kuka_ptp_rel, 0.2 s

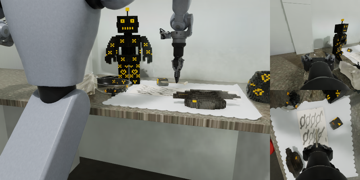R joints -109 -57 36 92 65 -14 -45, 453 -363 61, -1 0 -100, 98 -19 -1, 9. L joints 100 -62 -73 -135 -40 35 22, 416 330 221, 92 -26 -29, -27 -96 -1, 90. Camera -607 -448 270, 93 27 -24, 28 -96 0

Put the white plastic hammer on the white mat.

R: PTP_REL {A1 -1.74, A2 -0.29, A3 0.31, A4 -3.61, A5 -0.52, A6 1.67, A7 -1.45}
R: GRIP(0.0)
